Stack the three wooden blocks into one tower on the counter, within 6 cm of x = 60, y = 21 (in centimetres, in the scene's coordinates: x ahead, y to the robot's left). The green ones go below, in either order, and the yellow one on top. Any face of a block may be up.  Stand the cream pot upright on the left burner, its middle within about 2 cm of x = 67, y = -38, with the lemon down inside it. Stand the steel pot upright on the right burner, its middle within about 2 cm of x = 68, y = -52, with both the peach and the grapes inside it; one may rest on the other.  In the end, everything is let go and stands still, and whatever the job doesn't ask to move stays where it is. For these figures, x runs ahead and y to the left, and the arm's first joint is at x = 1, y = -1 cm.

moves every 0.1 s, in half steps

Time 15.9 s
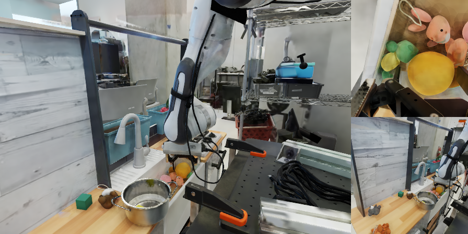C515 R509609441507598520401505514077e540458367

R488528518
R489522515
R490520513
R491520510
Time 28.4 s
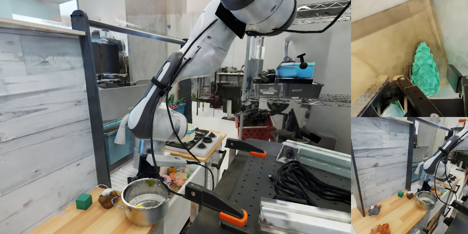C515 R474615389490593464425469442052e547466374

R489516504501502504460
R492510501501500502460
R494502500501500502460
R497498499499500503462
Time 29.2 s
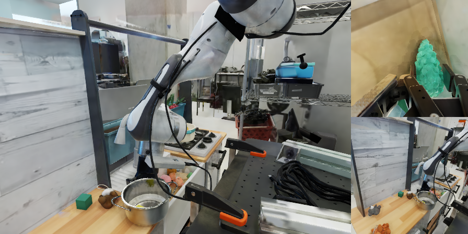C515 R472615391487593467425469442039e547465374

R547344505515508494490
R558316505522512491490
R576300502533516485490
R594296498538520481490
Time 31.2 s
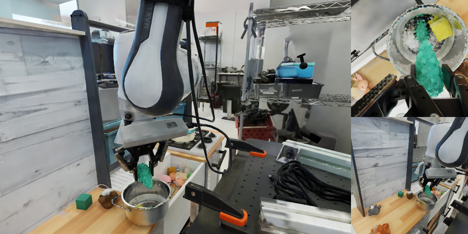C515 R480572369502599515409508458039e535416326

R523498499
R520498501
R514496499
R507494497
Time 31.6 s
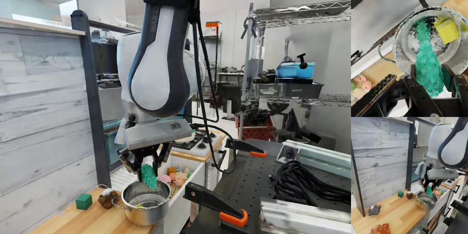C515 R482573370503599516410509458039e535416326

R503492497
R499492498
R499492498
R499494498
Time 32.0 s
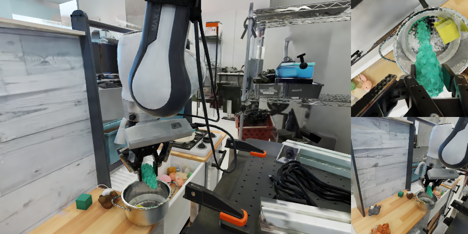C515 R482573369503599516410509458039e535416326

R501496497
hold
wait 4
R500520500499502498490
R500540500497504497490
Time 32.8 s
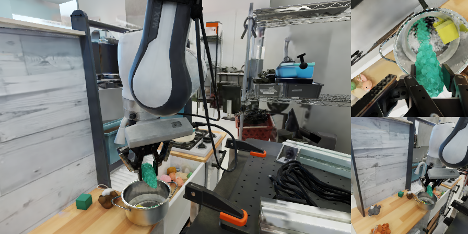C515 R482572369503599515409509458039e535416326

R500568500497504497490
R497594499497504497490
R491602504
R486602508
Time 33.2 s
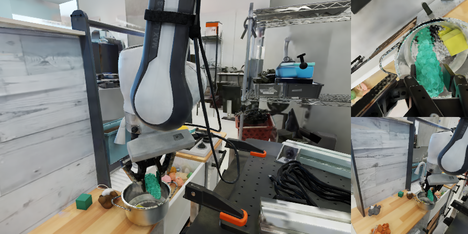C515 R485581368506599514410511459039e532421327

R482584509
R480566510
R480544508
R480530508498502505490
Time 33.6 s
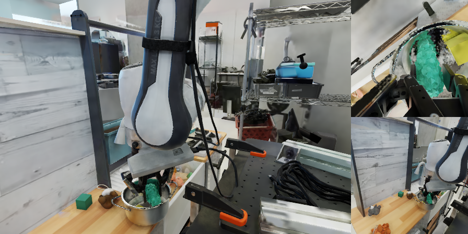C515 R484588368506599515410512459039e528427328

R481522505498502505490
R484520504
R487520505498502505514
R489520504498502505511
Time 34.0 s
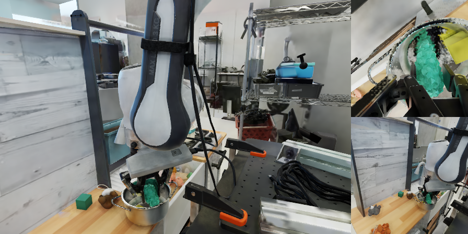C515 R483588368505599514409511459042e528428329

R491518504499502503511
R493514505
R497480497
R501448491
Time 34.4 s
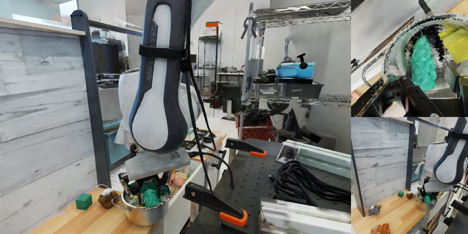C515 R482590369504599514409509460050e528429330

R499398503501490502505
R500356515501482502505
R499336548500468504508
R505334573499456503505
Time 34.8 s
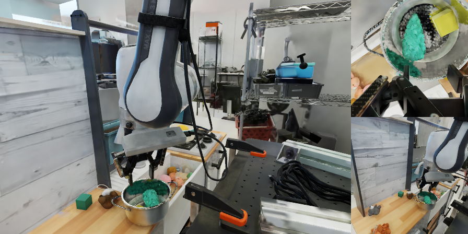C515 R476575374498599515413505451057e533421332

R512378592499448503500
R516424601499446503500
R519502598497438503500
R512562592496432506500
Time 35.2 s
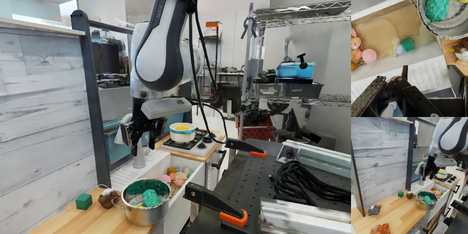C515 R477565391490599513429502429059e543415345

R502614581495426509500
R492652572496426512500
R486674553494430513500
R480684536494436513500
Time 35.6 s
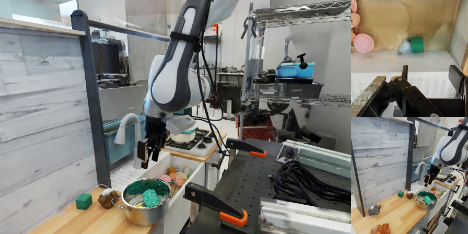C515 R479584401482598504459496409059e549431366

R478658515495452510500
R476628505499464509500
R478584498502476506500
R479552495503482503500
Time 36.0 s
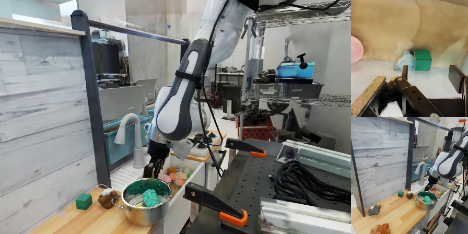C515 R478604403477597499474493404059e551451376

R483526496503486501500
R490512497503490501500
R497506497502492499500
R500502496502492499500
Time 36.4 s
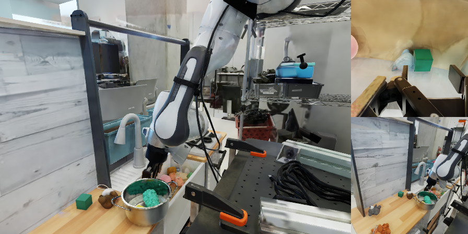C515 R476606403476597499476493403059e551455377

R502502495501492497500
R502500495501494497500
R504500494501494497500
R504500494501494497500
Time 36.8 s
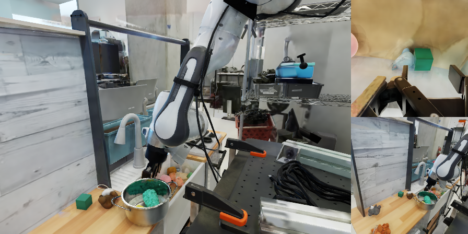C515 R476606403476597499477493403059e551455377

R506502493501494497500
R507502495
R505500496
R506500498
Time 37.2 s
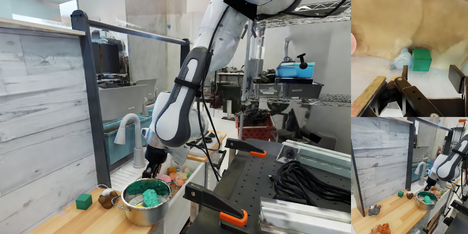C515 R476607402476597499479494402059e551455377

R506498500
R506498500
R506498500
R504498500
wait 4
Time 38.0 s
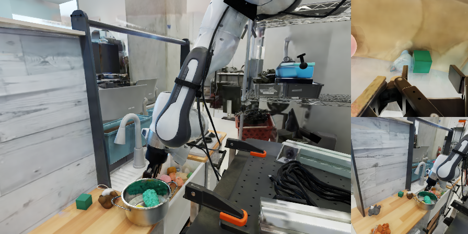C515 R477607402477597498479493402059e551455377

hold
hold
hold
hold
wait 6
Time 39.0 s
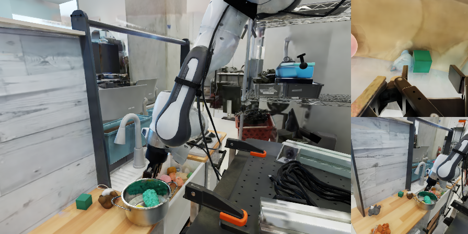C515 R477606402477597498479493402059e551455377

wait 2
R494518502501504502500
R491538504501510502500
R484556504501510504500
R476570505501508504500
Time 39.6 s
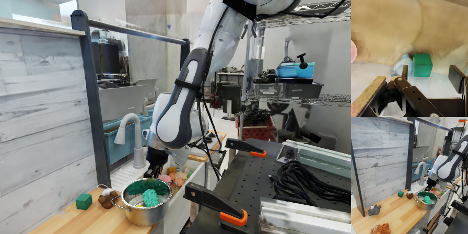C515 R478609402478598499476493403059e550456376

R472568506502504506500
R471562509502504506500
R475546512503504507500
R477532513502504506500
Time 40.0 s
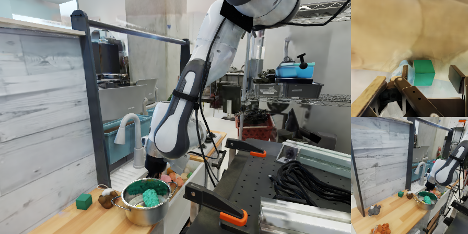C515 R476615401478598499476493403059e549462376

R481524512502504506490
R483520511502502506490
R484520508502502506485
R485520506502502506492
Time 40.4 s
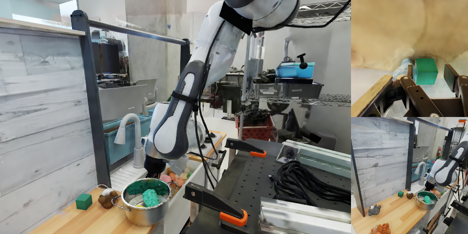C515 R476615402478597499476494403047e549463375

R487518505502502506460
R489514504501502504460
R493508503501500504464
R496502501501500502472
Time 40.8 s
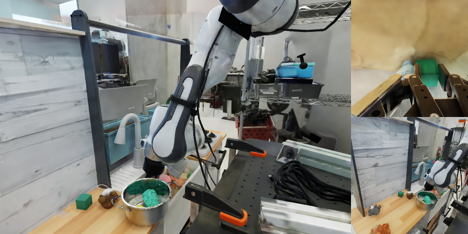C515 R474617403476597500474494404028e548465375

R508484499501498502472
R516464496501498502472
R525430492
R537396490
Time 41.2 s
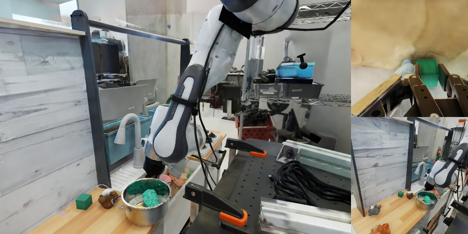C515 R474615403475597501474494404028e548463375

R542354481501498502490
R549324472
R541308452500496500490
R533304431500496500490
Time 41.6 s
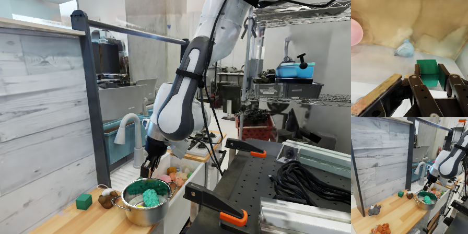C515 R475596403472596503476496403028e551446374

R511314408501498502490
R496328392501498502490
R474356379503498503490
R457380373503498503490
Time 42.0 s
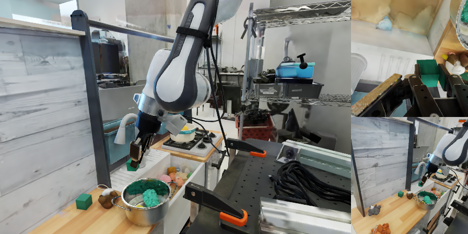C515 R468574390468595504478497403028e550427365

R443428370505498502490
R437470372505498502490
R440510373505500502490
R441536373506500504490
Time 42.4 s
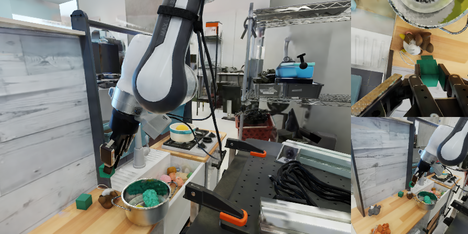C515 R455569369466594506479498402028e540423350

R444554378506500504490
R443566381504500505490
R452562405
R459552428
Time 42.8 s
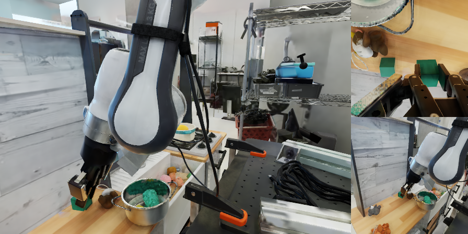C515 R447578349464593507481500402028e529430336

R474536461
R482524481
R491512495
R497506499
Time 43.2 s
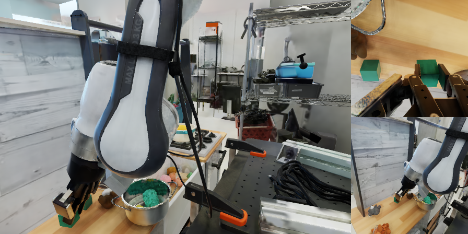C515 R443582345463593507481500402028e526435331

hold
R504500500
R506500500
R506500500
R508500499
R508500499
